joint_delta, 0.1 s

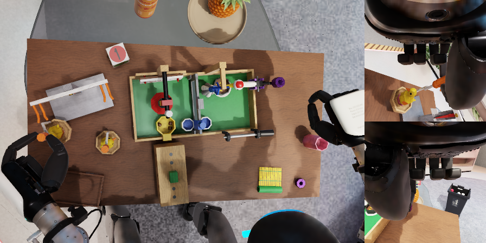R joints -25 -69 -35 12 -37 -38 14, 335 -261 306, 39 12 -91, -88 -24 -41, 0, tips -29 -89 197, -27 -105 208, -11 -72 124, 12 -75 124, 33 -86 130. L joints -7 23 34 -40 -31 46 28, 251 353 340, 85 -13 -51, 14 99 -2, 14, tips 3 85 197, 4 118 204, 10 76 122, 32 81 120, 54 87 122. Camera 314 189 1016, -4 -18 -98, 3 -98 18

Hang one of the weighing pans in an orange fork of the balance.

Rt500501500i500501500m500500500r500500500 L485517512505493512498486i500500500m500500500
